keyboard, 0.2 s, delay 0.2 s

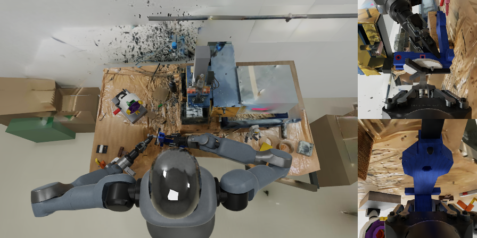R -109 1202 325, -85 49 19, -22 0 -98, 34. L -177 1171 334, 69 2 73, 0 100 -2, 16. Camera 1283, -1 93 36, 100 1 0

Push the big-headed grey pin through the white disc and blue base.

R> x16 L> d4 s1 x16
